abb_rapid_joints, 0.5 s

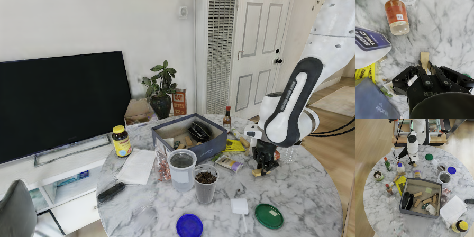R joints -7 28 0 -145 6 173 -73, 421 -63 24, -2 1 -100, -86 51 2, 25. Camera 247 571 577, 66 -60 -45, -69 -72 -5
MoveAbsJ [-7.5,27.7,-0.1,-145.5,5.5,173.4,-72.9], vmax, fine, tool0;
g_MoveTo 25.0;

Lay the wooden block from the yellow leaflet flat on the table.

MoveAbsJ [-8.1,29.2,0.6,-145.1,5.7,175.7,-73.4], vmax, fine, tool0;
g_MoveTo 0.4;
